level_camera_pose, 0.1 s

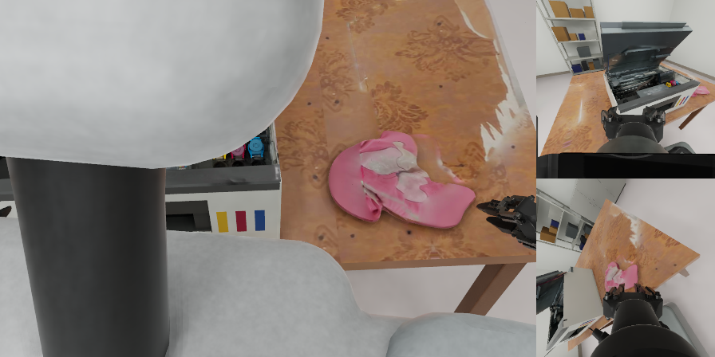R 345 924 504, -39 71 58, 63 67 -39, 31. L -395 795 455, 31 56 77, 93 -2 -36, 89. Camera 1028, 0 85 52, 100 0 0
R586731376461571558563567461031 L401699364531556577593498464089

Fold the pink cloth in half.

R587734377461570560560569459030
